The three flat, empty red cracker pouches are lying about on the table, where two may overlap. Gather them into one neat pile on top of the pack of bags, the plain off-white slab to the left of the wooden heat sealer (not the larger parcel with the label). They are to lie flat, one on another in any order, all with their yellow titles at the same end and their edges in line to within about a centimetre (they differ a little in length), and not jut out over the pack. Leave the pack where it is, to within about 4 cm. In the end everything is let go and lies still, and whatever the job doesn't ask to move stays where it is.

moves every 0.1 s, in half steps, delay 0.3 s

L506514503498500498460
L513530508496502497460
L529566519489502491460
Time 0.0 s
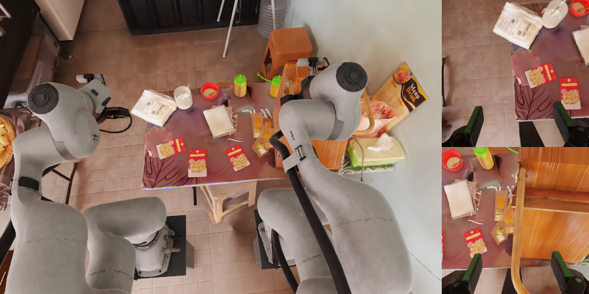C562 R566676389496587549600501508086e561635238 L402677377497588548600499509086e432634229

L544596531486504488460
L560626545482504482460
L569648554477504479460
L574658557475504477460
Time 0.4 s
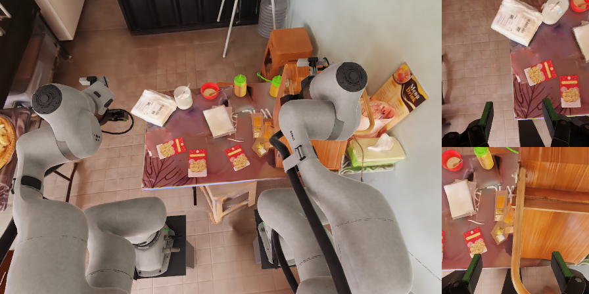C562 R566676389496587549600501508086e561635238 L403682377498589545600498508058e431633231

L574664559473502477467
L572666559473502477477
L570666560471502478486
L568668562471502478500
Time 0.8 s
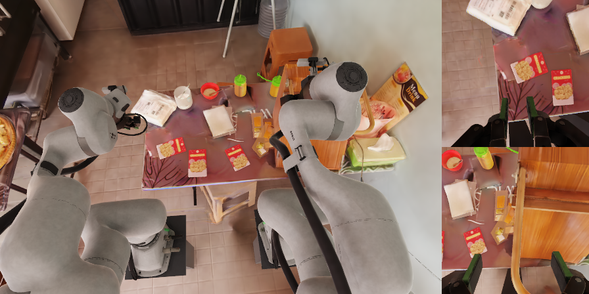C562 R566676389496587549600501508086e561635238 L412703382508593536599490505019e425622243

L565666564471504480500
L561666569471506481500
L558668571472508483500
L551664570474508485500
